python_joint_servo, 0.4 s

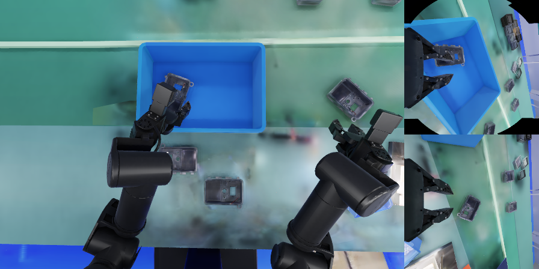R joints -5 -1 -19 -123 54 89 52, 401 -456 124, 52 -23 -82, -32 -95 6, 45. L joints -11 1 -25 -119 -35 87 -40, 478 70 128, 54 -29 -79, -47 -88 0, 44. Camera 316 -24 881, 7 3 -100, 1 -100 -3
right.servo_j([-0.086, -0.010, -0.330, -2.149, 0.936, 1.553, 0.906])
right.gripper.move(0.045)
left.servo_j([-0.197, 0.010, -0.433, -2.084, -0.608, 1.522, -0.696])
left.gripper.move(0.044)

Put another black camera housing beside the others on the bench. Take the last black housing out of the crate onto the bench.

right.servo_j([-0.137, -0.009, -0.412, -2.120, 0.662, 1.560, 0.607])
left.servo_j([-0.235, 0.010, -0.400, -2.050, -0.367, 1.551, -0.455])
left.gripper.move(0.045)
